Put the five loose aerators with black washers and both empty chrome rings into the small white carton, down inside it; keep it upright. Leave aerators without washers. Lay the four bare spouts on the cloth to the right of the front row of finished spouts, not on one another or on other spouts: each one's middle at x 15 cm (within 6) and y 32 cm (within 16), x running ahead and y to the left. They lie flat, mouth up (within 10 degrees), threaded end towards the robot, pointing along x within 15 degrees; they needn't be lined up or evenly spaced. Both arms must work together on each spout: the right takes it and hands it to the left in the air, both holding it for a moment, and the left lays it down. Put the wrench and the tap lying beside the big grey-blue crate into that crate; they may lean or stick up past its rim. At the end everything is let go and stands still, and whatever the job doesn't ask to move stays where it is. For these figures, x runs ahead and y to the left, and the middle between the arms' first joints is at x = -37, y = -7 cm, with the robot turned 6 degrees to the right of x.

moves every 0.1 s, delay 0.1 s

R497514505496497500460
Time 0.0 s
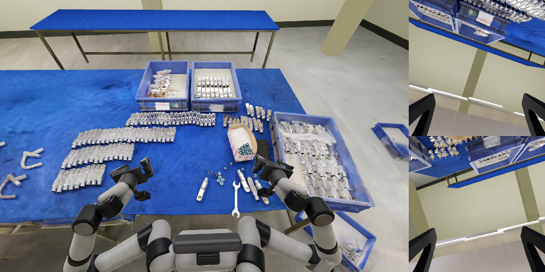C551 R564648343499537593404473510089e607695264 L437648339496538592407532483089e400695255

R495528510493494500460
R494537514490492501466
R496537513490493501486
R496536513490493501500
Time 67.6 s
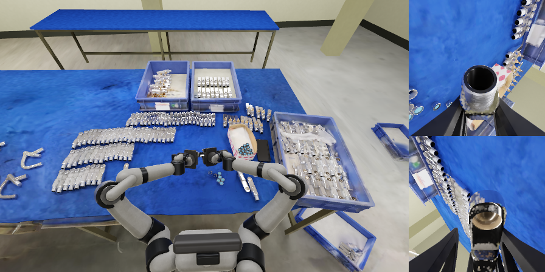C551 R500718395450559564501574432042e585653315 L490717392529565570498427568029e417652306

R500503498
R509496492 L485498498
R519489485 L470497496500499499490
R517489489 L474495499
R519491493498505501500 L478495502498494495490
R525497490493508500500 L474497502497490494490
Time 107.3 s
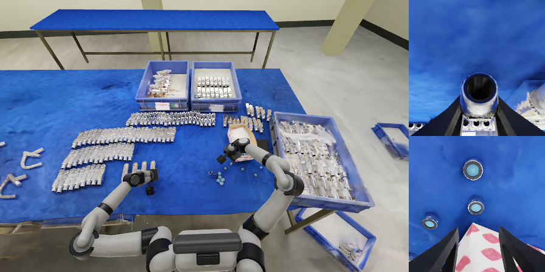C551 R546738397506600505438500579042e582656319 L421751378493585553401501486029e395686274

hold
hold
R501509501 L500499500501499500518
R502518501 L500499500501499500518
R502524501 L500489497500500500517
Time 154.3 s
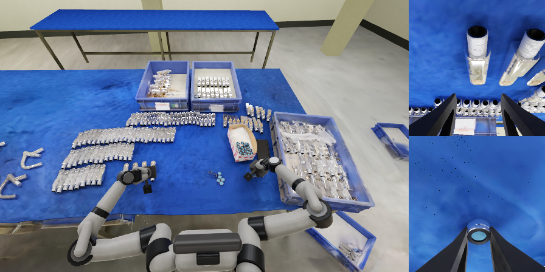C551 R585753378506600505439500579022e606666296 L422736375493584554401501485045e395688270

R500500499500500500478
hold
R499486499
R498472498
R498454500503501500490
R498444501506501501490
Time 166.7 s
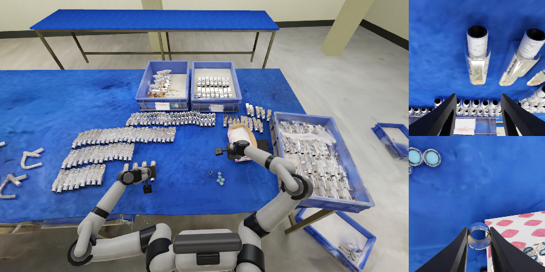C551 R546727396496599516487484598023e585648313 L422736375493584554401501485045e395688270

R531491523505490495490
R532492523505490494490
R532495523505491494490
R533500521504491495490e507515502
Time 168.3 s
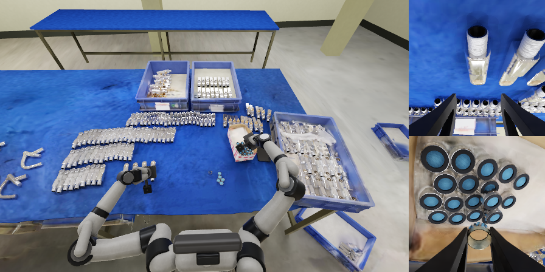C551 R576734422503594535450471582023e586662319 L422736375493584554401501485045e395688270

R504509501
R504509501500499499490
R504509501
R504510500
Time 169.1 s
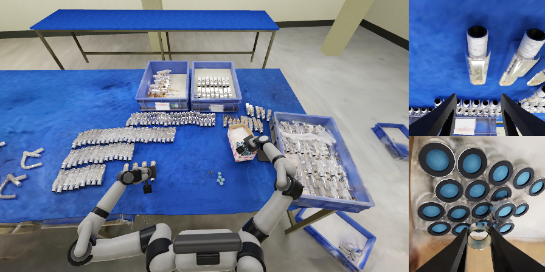C551 R579740421505594534450473582023e585664321 L422736375493584554401501485045e395688270

R498497502
R498497502
R498498502
R498499501
R499499501
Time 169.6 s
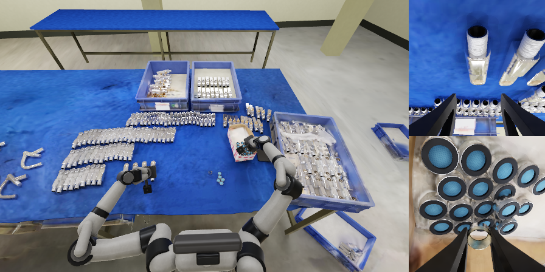C551 R578739422504594534449473582023e584664321 L422736375493584554401501485045e395688270

hold
hold
R500499501501500500521
R500499501501500500521
R500499500500500500519
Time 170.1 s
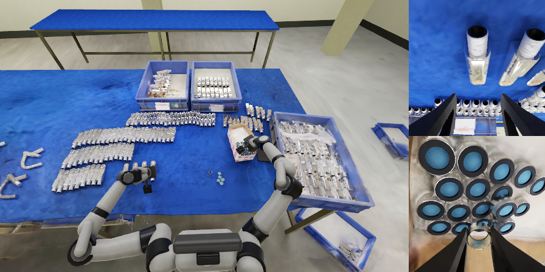C551 R578739422504594535449472581031e584664321 L422736375493584554401501485045e395688270

hold
hold
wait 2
R500485499
R499469499
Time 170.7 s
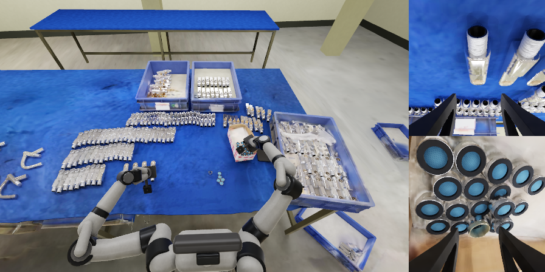C551 R578738422504594535449472581042e585663320 L422736375493584554401501485045e395688270

R482461491500496497500
R465465482500493495500
R462481478499492494500
R469491480499494495500e506489488
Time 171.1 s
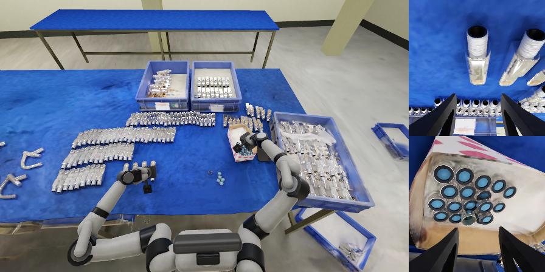C551 R566725416505594535441475577042e586654316 L422736375493584554401501485045e395688270

R475498481499496495500e506495491
R482503485499497497500
R482501486499496496500
R477497486500495495500
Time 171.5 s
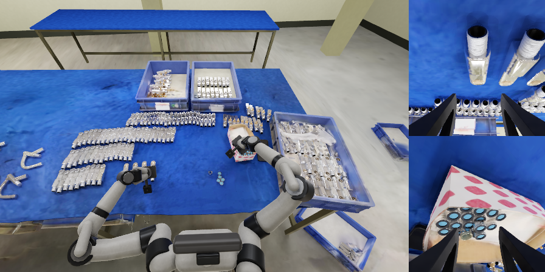C551 R558726409508594534436479574042e587651313 L422736375493584554401501485045e395688270

R468498482499493495500
R480500487500496496500
R480501486499497496500
R475500484499496495500
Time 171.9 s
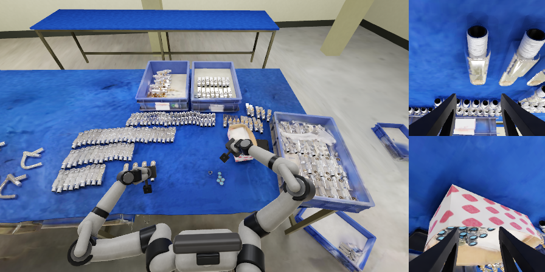C551 R548725403510593534430482569042e585648312 L422736375493584554401501485045e395688270

R468499481499493494500e495497501
R479500486499496496500e499501501
R481505486497497498500
R479510483496497498500
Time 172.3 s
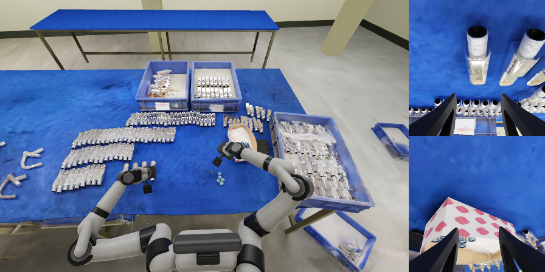C551 R537723397513593535424486564042e583646313 L422736375493584554401501485045e395688270

R468510478495495497500
R478508484496497497500
R482512486493499500500e497510508
R478518483490500502500e498517511
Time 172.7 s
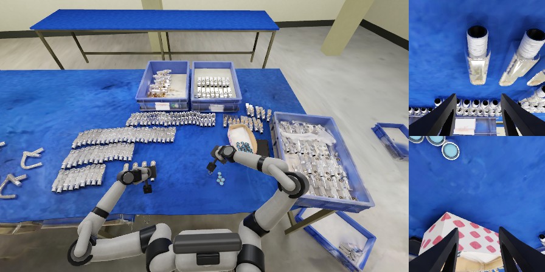C551 R527726390514594531420492560042e580646315 L422736375493584554401501485045e395688270

R475521482489499504500
R484518486491499502500
R487514490492500502500
R487512491493500502500
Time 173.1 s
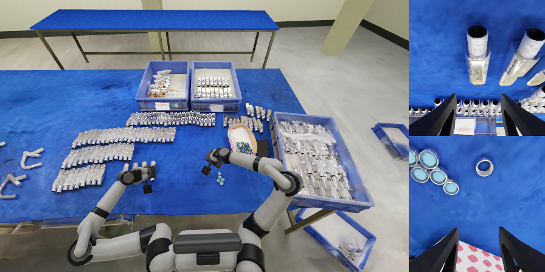C551 R519731385509598520420495560042e578650318 L422736375493584554401501485045e395688270

R488513490493500502500e499514507
R491512491493500502500e500515506
R493510494494500502500
R495508495495500501500
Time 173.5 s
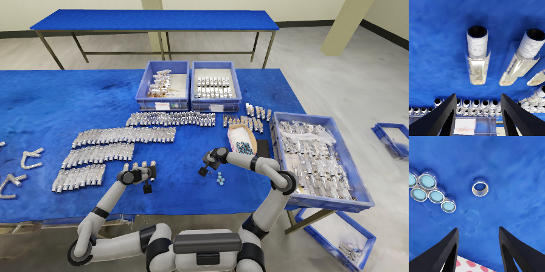C551 R515735382507599513420498560042e577653320 L422736375493584554401501485045e395688270

R495507494496500501500
R495507494497500501500
R495507495496500501500
R494506495496500501500
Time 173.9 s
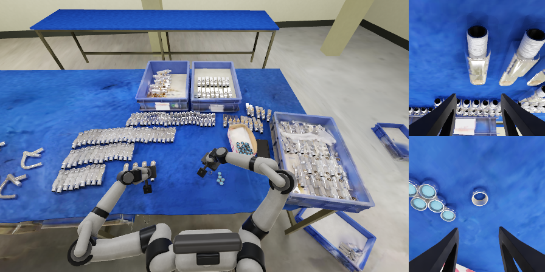C551 R513737381506599509420499560042e576654321 L422736375493584554401501485045e395688270

R496505496
R498504497
R500503498
R500502499
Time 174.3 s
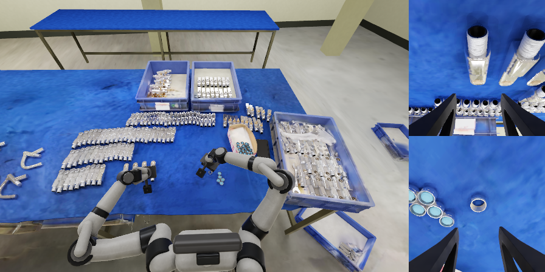C551 R512737380505600508420500560042e575655322 L422736375493584554401501485045e395688270

R500502498
R500502498
R500502498
hold
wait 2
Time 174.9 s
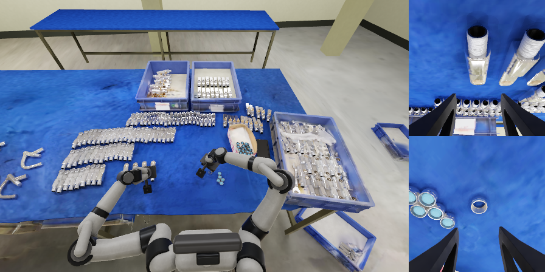C551 R512738380505600507420500560042e575656323 L422736375493584554401501485045e395688270

hold
R501512502
R501522503
R501524502
R503521503
R503516506
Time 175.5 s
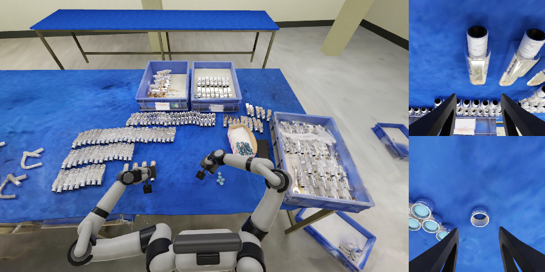C551 R512744379505600505420501559042e574658324 L422736375493584554401501485045e395688270

R503514505
R503513504
R503510505
R504509505
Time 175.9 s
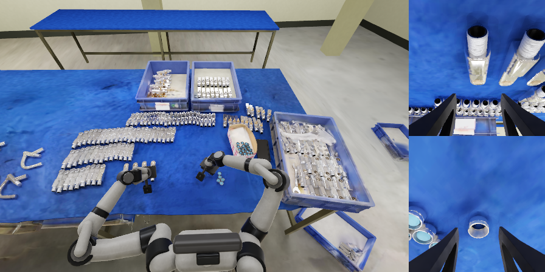C551 R512750380505600505419501559042e573660325 L422736375493584554401501485045e395688270

R503508504
R503508504
R503508505
R504506505
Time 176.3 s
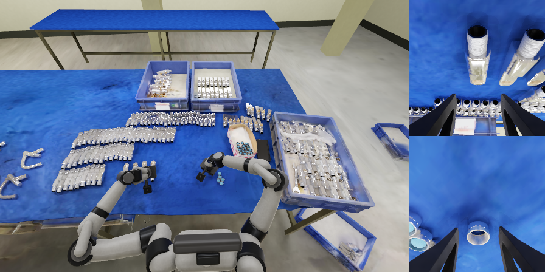C551 R512752380505600505419501559042e573662326 L422736375493584554401501485045e395688270

R503504504
R503502504
R503501504
R503501504
R503501504
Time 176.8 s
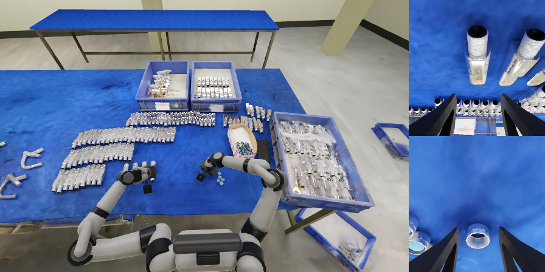C551 R512753380505600505419501559042e572662326 L422736375493584554401501485045e395688270

R503501503
R501500501
hold
hold
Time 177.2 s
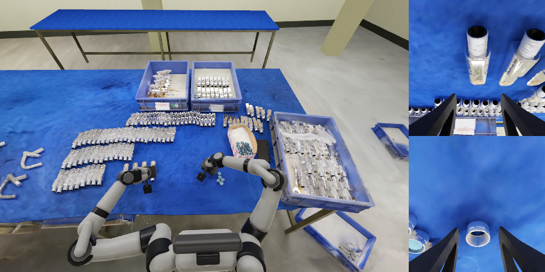C551 R512753381505600506420501560042e572662326 L422736375493584554401501485045e395688270

hold
R500500500500500500460
R500500500500500500460
R500500500500500500472
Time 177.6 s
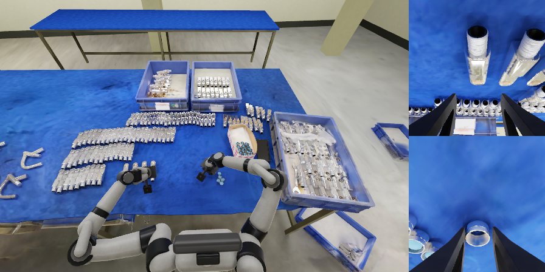C551 R512753381505600506420500560022e572662326 L422736375493584554401501485045e395688270

R500500500500500500478
R500500500500500500478
R500500500500500500478
R500485499
R500469499
R510454506502503503490
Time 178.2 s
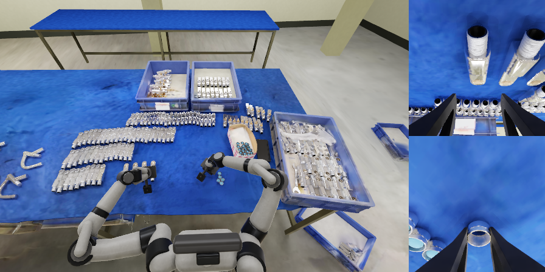C551 R513751381506600506420501560022e573661325 L422736375493584554401501485045e395688270

R517447514503505506490
R526461516503506507490
R527475517503506506490
R529483518502507506490
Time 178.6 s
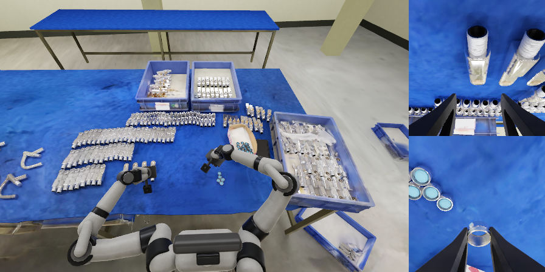C551 R521734388498599511425491566022e581657319 L422736375493584554401501485045e395688270

R518488512501504504490
R519488512502504504490
R523488514502504504490
R531484520503506505490e508496492
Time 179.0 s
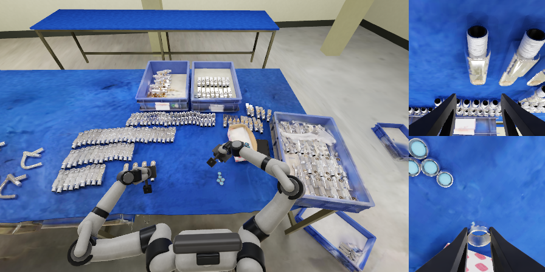C551 R529730394493599513431485570022e585658317 L422736375493584554401501485045e395688270

R521488514503504503490e504493495
R517489513503504502490
R520489517504504502490
R529491521504506501490
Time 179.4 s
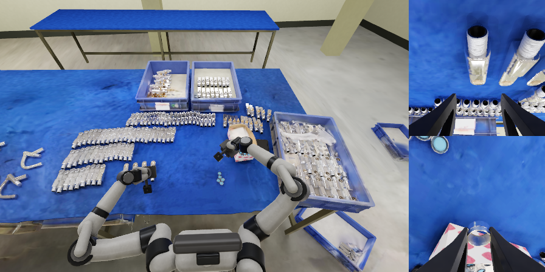C551 R538726401491598518436480575022e587657315 L422736375493584554401501485045e395688270

R521494513503504501490
R520497513503503499490
R525501516503504498490e497498503
R532501521504506497490e496498504
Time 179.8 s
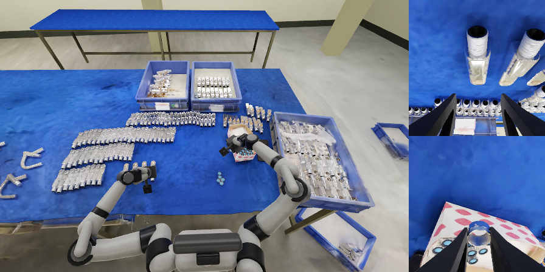C551 R549724408493597524442476578022e588658315 L422736375493584554401501485045e395688270

R519500512502503498490
R515500514503502498490
R522507517504504496490
R528512517503505496490
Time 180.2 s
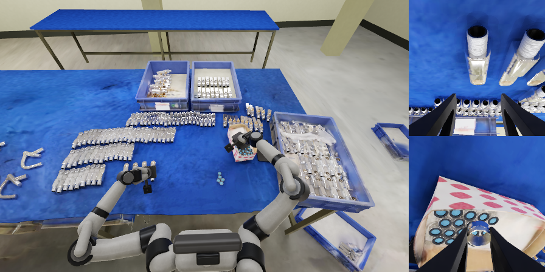C551 R558724415499595530446474580022e587658316 L422736375493584554401501485045e395688270

R518512509501504497490
R508514505
R501517503
R503520502
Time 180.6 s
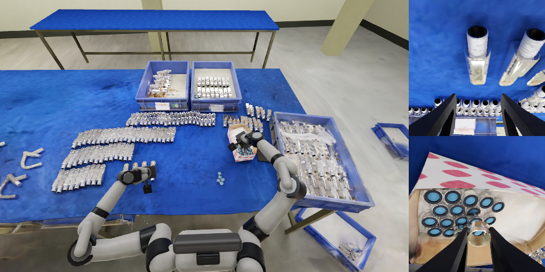C551 R563729419502595532448474581022e585660318 L422736375493584554401501485045e395688270

R504518500e496501505
R502513501500501500490e495498504
R499509500
R494504501
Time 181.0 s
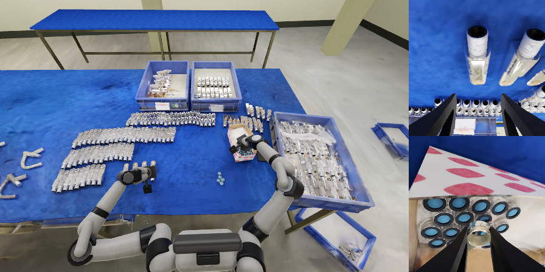C551 R566736419504595531449475582022e584662320 L422736375493584554401501485045e395688270

R497507500
R498507501
R498509500
R499506500500500500490
